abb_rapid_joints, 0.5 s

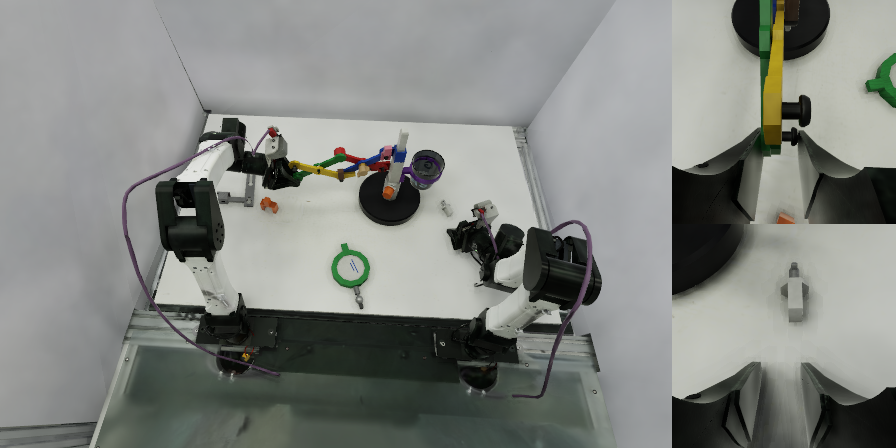R joints -12 97 13 57 -34 -13, 331 -289 19, 85 38 -37, 39 -92 -5, 34. L joints 3 109 84 -54 70 79, 385 184 163, 13 -93 -34, -99 -14 -1, 27. Camera -159 42 930, 47 3 -88, 6 -100 0
T_ROB_R: MoveAbsJ [-12.2,97.1,13.2,57.3,-34.2,-12.7], vmax, fine, tool0;
T_ROB_R: g_MoveTo 34.0;
T_ROB_L: MoveAbsJ [3.0,108.6,83.5,-53.9,69.7,78.7], vmax, fine, tool0;
T_ROB_L: g_MoveTo 26.6;

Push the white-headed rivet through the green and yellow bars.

T_ROB_R: MoveAbsJ [-12.6,97.4,14.9,60.3,-34.9,-13.0], vmax, fine, tool0;
T_ROB_L: g_MoveTo 0.0;
